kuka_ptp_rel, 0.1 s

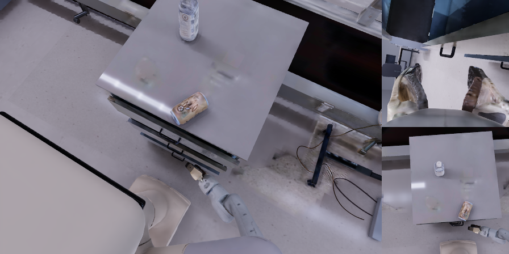R joints -45 61 39 117 73 42 -89, 288 -92 -375, 32 90 -29, 21 -37 -91, 65. Camera 192 -141 657, 25 14 -96, 50 -87 0

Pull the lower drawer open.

PTP_REL {A1 1.52, A2 2.11, A3 -0.61, A4 -1.04, A5 0.58, A6 1.02, A7 1.94}
GRIP(66.0)
